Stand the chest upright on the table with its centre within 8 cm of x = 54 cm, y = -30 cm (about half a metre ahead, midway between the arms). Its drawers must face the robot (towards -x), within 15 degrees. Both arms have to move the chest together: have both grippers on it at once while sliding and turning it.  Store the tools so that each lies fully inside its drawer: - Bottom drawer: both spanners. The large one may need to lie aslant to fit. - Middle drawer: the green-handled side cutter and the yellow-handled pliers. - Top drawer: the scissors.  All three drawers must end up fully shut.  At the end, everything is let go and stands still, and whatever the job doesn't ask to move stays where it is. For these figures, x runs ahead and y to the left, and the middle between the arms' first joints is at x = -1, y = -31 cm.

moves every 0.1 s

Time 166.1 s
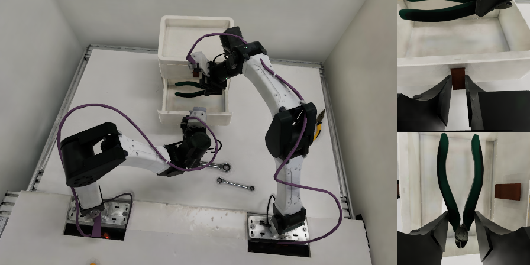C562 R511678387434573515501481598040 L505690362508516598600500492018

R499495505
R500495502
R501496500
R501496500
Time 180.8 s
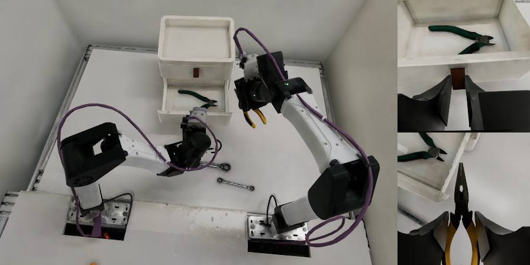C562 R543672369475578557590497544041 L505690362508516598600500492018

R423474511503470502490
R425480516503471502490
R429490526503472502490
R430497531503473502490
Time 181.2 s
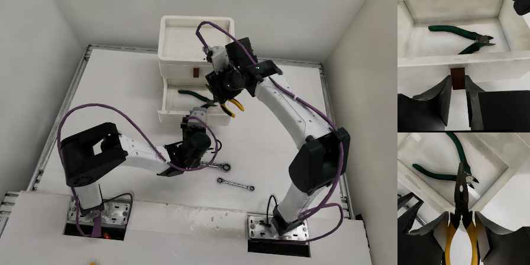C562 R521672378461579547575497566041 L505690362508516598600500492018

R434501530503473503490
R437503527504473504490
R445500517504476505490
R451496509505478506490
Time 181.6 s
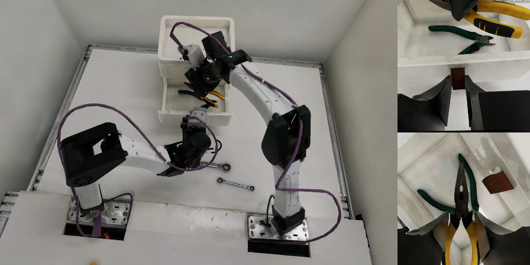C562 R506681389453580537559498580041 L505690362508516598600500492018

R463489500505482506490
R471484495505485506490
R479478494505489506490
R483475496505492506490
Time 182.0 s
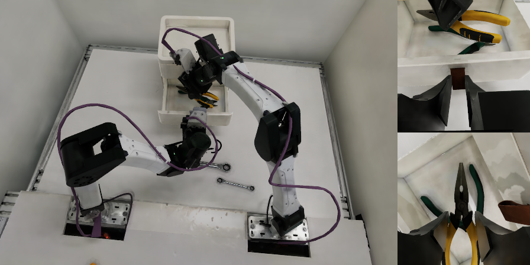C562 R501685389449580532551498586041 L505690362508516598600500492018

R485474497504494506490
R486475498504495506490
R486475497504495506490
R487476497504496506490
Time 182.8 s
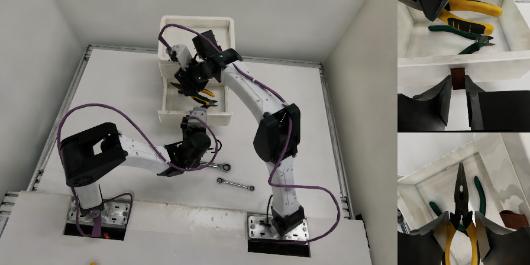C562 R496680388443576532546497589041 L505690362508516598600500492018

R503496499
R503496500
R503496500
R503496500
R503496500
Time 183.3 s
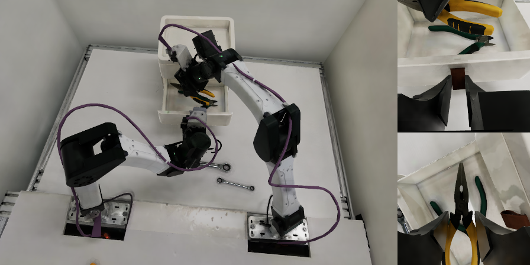C562 R496680388443576531546498589041 L505690362508516598600500492018

R503496501
R502496501
R502496501
R502496501
R502496501
R502497501
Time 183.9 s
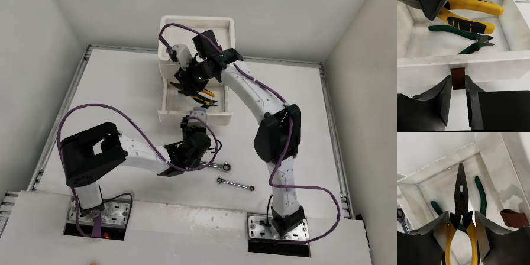C562 R496679388443576532546498589041 L505690362508516598600500492018

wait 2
R500502500
R500502500
R500502500
R501502500
R501502500
R501502500
R500502500
R500502500
R499507498500496499490
R498512496500491499490
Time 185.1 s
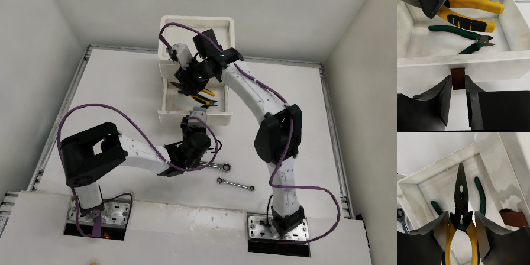C562 R496678388442575532545497589041 L505690362508516598600500492018

R498522496500491500490
R497532495499493500490
R497540496499495501490
R495535501501497502490
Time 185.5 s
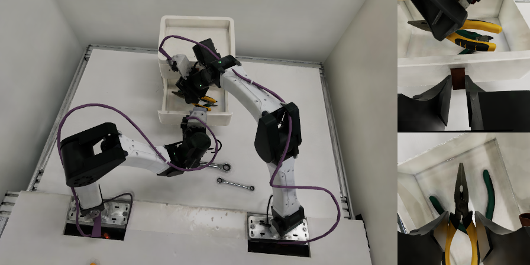C562 R497687385444578526541499591041 L505690362508516598600500492018

R492523506503497504490
R490513508505498505490
R490509508505498506490
R492511505503498505490
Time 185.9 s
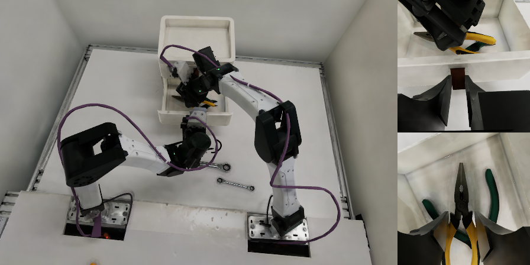C562 R497695386443578527540498592041 L505690362508516598600500492018

R494508504502498504490
R493503504502498504490
R493502504502498504490
R494503502501498503490
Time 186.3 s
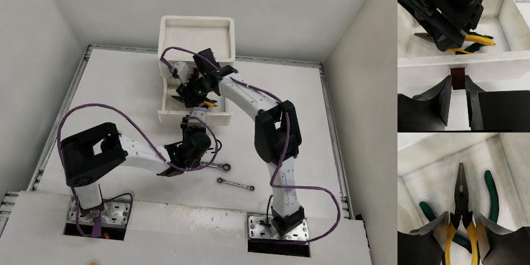C562 R496696387442576528540497591041 L505690362508516598600500492018

R495504500501498503490
R495503500500498502490
R495503500500498502490
R495501500500498503490
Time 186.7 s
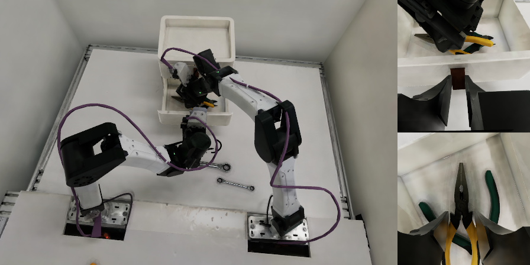C562 R496696386442576528540497592041 L505690362508516598600500492018

R496501501501498502490
R497501501
R498503500
R500504499
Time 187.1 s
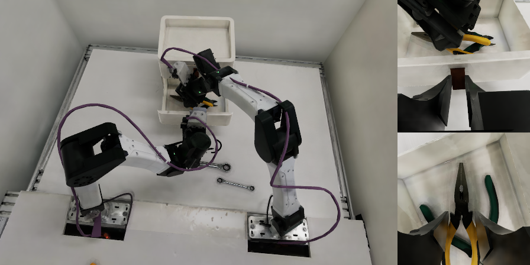C562 R495696387440575528539496592041 L505690362508516598600500492018

R501504499
R501503499
hold
hold
R501501500499500500514
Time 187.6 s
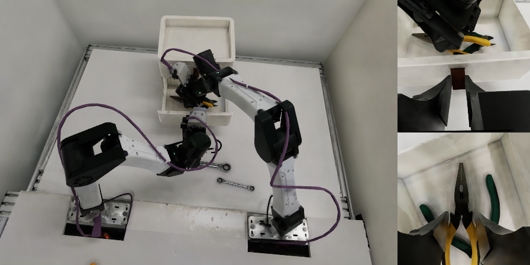C562 R495696387440575528538496592041 L505690362508516598600500492018

R501501500499500500508
R500501500499500500508
hold
hold
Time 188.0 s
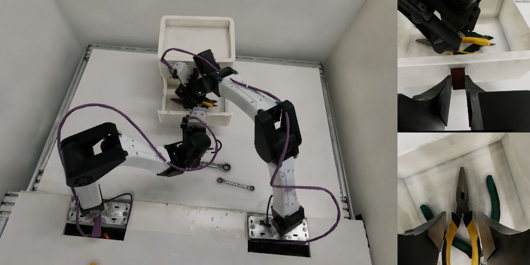C562 R495696387439574528538497592049 L505690362508516598600500492018

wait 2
R501490500500501501500
R500477500
R501461500501501504500
R502445500502501505500
R513444495501502506500
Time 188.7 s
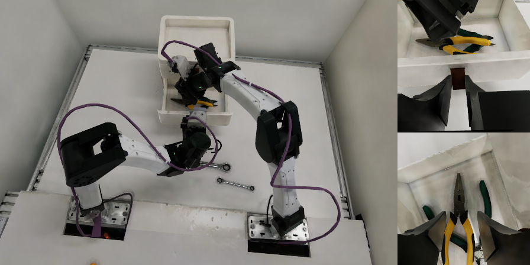C562 R495688389437572530538495592049 L505690362508516598600500492018

R524443490501503506500
R542453484500505505500
R556464481499507504500
R570483475497508502500
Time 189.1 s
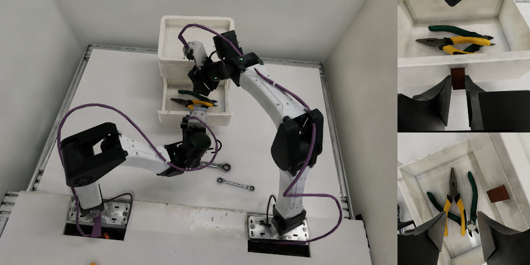C562 R507672386435566537544494589049 L505690362508516598600500492018

R576495475497509502500
R577503476497509501500 L500500517
R575504478499508502500 L499500535
R573505481501507502500 L499499551
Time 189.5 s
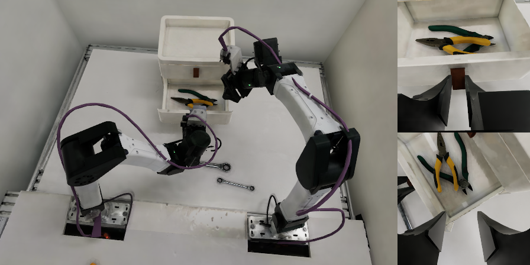C562 R534671379439567543556497583049 L505690365508517598600500492018

R572509480502506502500 L500499562
R565510481502505502500 L501500562
R557511482502504502500 L501500561
R539509486 L501500558
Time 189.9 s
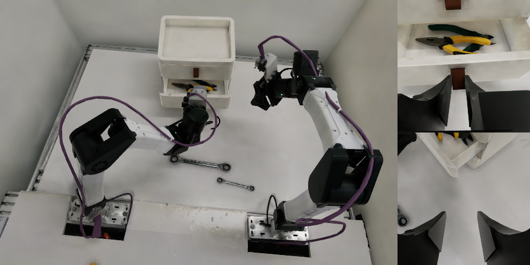C562 R557672375444565552565496576049 L505690383508518598600500492018

R525509487500499502500 L501500557
R509508489499497502500 L501500549
R500509488497497502500 L500500544
R496508489497497502500 L500501535
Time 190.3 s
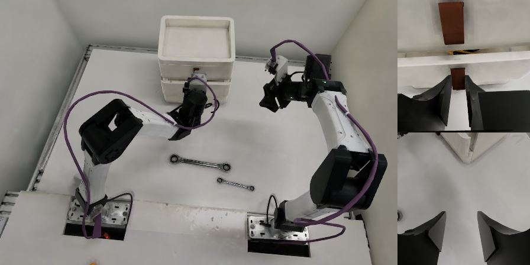C562 R563673374444563554565494576049 L506690397508517598600500492018

R495507489497498501500 L500501529
R496507489496498501500 L500501522
R496507490496498501500 L500501517
R496506492496499501500 L500501513
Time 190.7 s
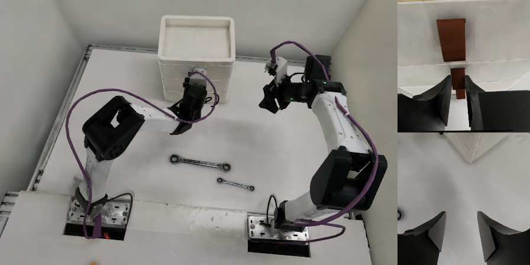C562 R562673373443563552564495576049 L506690402508518598600500492018

R497506494497499501500 L500501512
R484514475501494504500 L499501511502500500524
R470521457505488507500 L499501510502500500524
R458525442509483510500 L499501510502500500522
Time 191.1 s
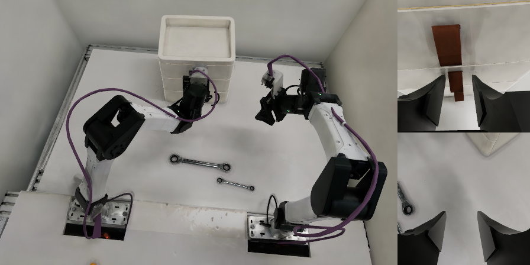C562 R559679365439564548562501578049 L507689403510517598600500490039

R452518446514481511500 L497504507
R448515457516480509500 L493505490
R446517463515480506500 L492504474
R440520469512480499500 L481504464499499500500
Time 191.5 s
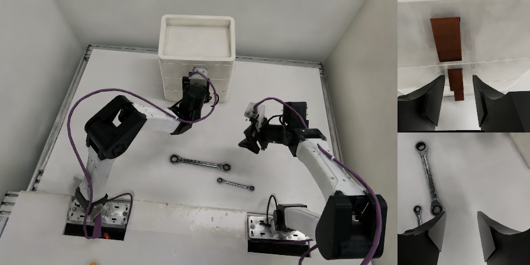C562 R541690342424555536541498591049 L506693402510517598599501490041

R437523474509482494500 L470500459
R438526482506486488500 L457484465501501498500
R443531490503491484500 L447473474503502495500
R455534500501498483500 L434474483503504495500
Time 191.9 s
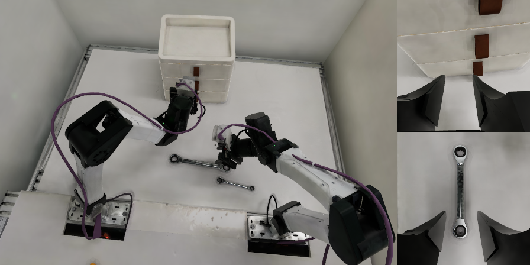C562 R520698329423561517516493599049 L492693392511520597599503488041

R465535507500502484500 L425480490502505497500
R477522517502507489500 L425486491501506499500
R482510524504508494500 L431488489500509499500
R488501525505508497500 L443490487500511500500
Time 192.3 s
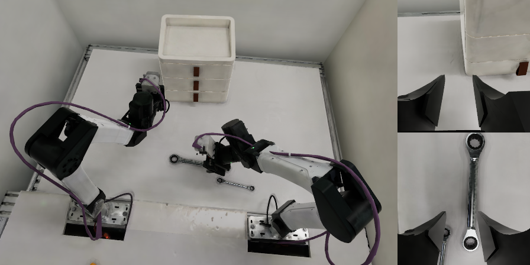C562 R514708326431571512513496599049 L468690393510520598599501490041

R490497523505507499500 L452492486500511500500
R491495520505505500500 L469496487500511500500
R492495518505505500500 L482501487498510501500
R492495517504504500500 L496504487498509501500
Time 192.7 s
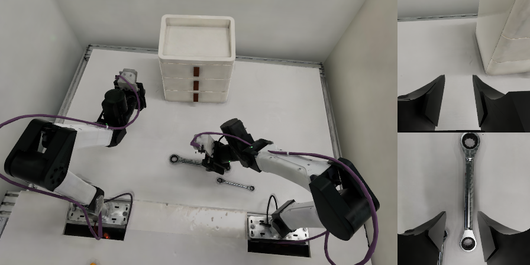C562 R514708328432572515516495599049 L451686393515518597599501485041

R492495517504504501500 L503505487498507501500
R492496515504503501500 L505507487497505500500
R495498509503502501500 L504507488497503500500
R498499504 L502506489497502500500
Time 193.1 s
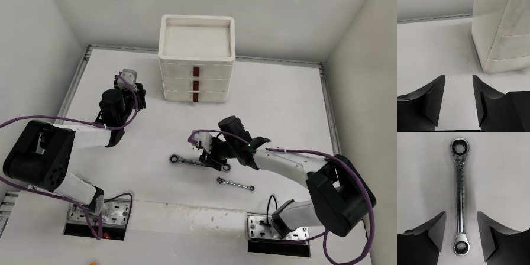C562 R512707332432571519519492598049 L452686393520518596598501480041

L502506489
L500505490
L500504494
L501504497
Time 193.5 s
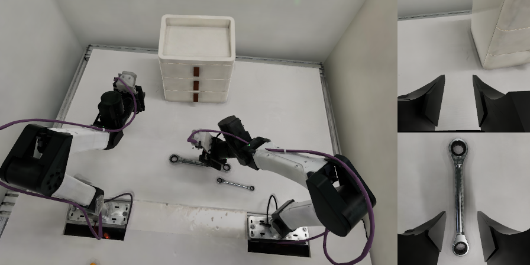C562 R512707332432571520519491598049 L451687390520520596598501479041

L501503499
L501502499
hold
hold
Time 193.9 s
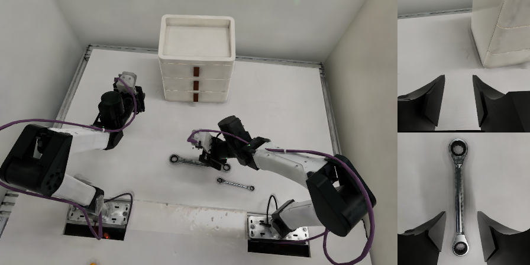C562 R512707332432571520519491598049 L451687390520520596598501479041

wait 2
R496510500498500498500
R491519501497499497500
R488528502496499496500
R488532502497500496500
R491525503498501497500
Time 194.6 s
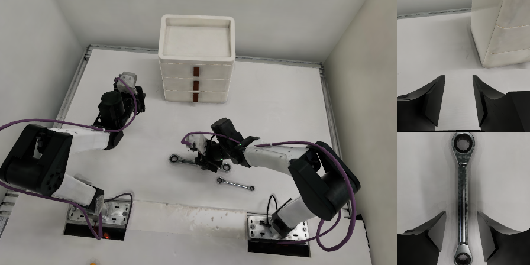C562 R509716332435575514517496598049 L452687390520520596598501479041

R492518505500501498500
R493512506
R494510506501501499500
R496510503
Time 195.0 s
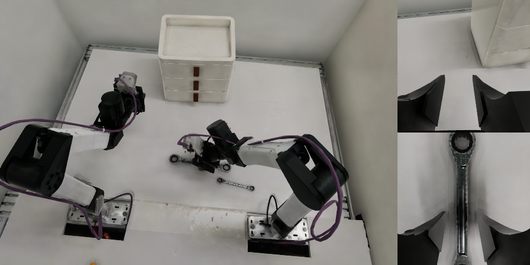C562 R508720333437576513517497598049 L452687390520520596598501479041

R497511502500501498500
R498510501
R499509501
R499506501
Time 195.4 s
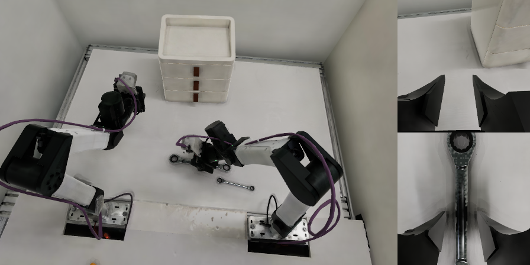C562 R507722333437577513517497598049 L452687390520520596598501479041

R500504501
R501505500
R501505499
R501505499
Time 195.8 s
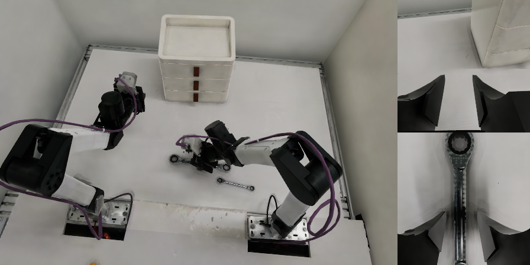C562 R506722334437576514517496598049 L452687390520520596598501479041

R502505498
R503505498
R503505497
R503505497498500498460
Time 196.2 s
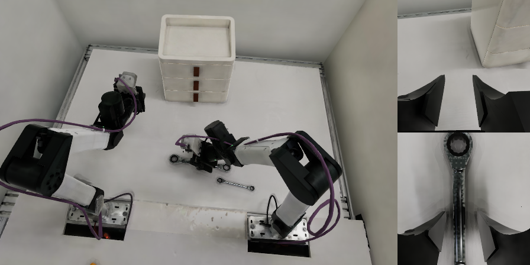C562 R506722334436576514518496598044 L452687390520520596598501479041

R504505497498500498460
R504504498499500498463
R506504499499500497484
R505504498499500498484
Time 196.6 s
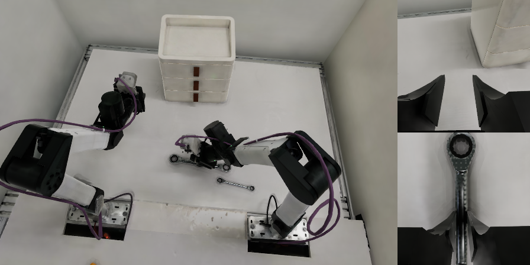C562 R505722334436576514517497598017 L452687390520520596598501479041

R505504498499500498484
R505504498
R505504498
R510486498501500500490
R515468498503500503490
R522455505504501504490
R525443513505503506490
R524439532507504509490
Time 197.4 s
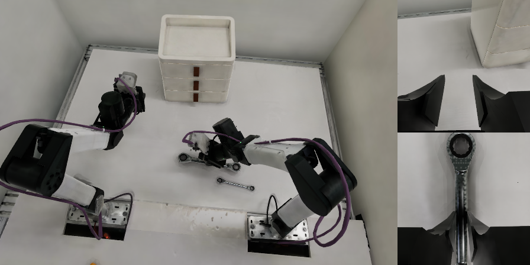C562 R516717334441579516522497598017 L452687390520520596598501479041

R522440544507504510490
R524443557506505509490 L524506499501498498500
R525445563506505509490 L547513498502497497500
R527450564504505508490 L566519497503495495500
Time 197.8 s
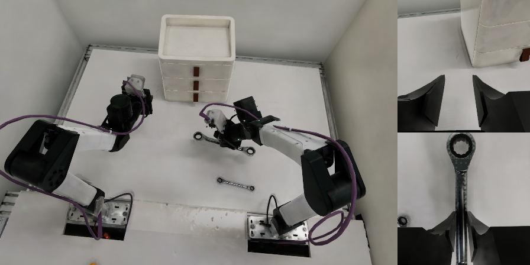C562 R528708348444579524533495594017 L459689389523520595597500477041

R529458562502504507490 L566520500503492495500
R530461560501504506490 L559508507507487493500
R530459560502504506490 L558498512510485491500
R526458555503504507490 L557498512510485490500
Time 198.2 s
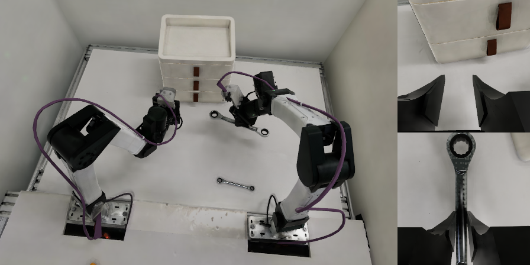C562 R544702370449582528544497590017 L486699385523519595597498477041

R522458549504504507490 L555503510508485491500
R512462536504502508490 L544509512505487495500
R505466526504500508490 L536513514503488498500
R495470515505498508490 L520516516500490502500
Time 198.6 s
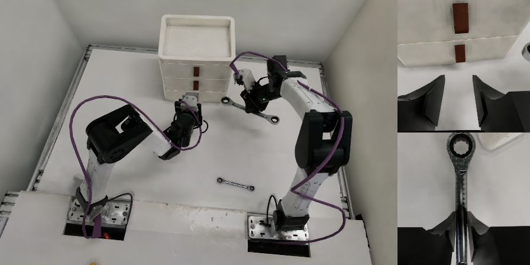C562 R554699380452583529550498587017 L503703386517513598598494483041

R490471509505497508490 L511518518499492505500
R488471508506497509490 L502518515497494507500
R487471510508498509490 L498517513496496508500
R487470512509498509490 L495513509497497507500
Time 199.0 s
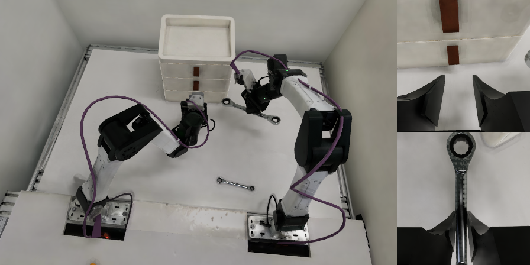C562 R554699379452584527549500587017 L507707389514514598599495487041

R487471512509498509490 L494509507497497506500
R488471512509498508490 L494507507498497505500
R490474511509498507490 L494506507498497505500
R493479508507499505490 L494505507498497505500
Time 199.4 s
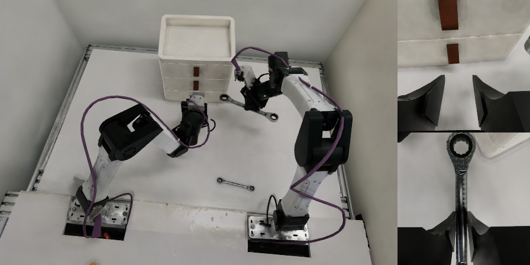C562 R552695381447580529548499588017 L507708389514515598599496487041

R496484504505500504490 L494506507498497505500
R498488502504500502490 L495505505499498505500
R499492502 L494505503499498504500
R500498500 L495504502499498503500
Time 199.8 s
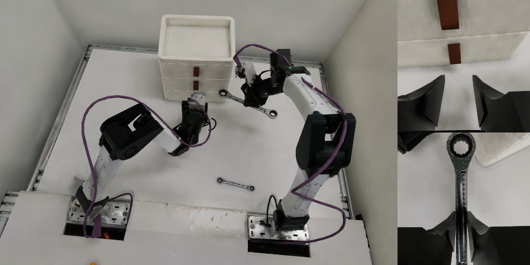C562 R550691383445577533547496588017 L506709390512517598599500488041

R501503500 L497501501
R502505499
R501504499
R501504499 L501498500
R501504499
R502504499
R502504499
R501504499 L501498500
R501504499 L501498500
R501504499
R502504499
R501504499 L500500511
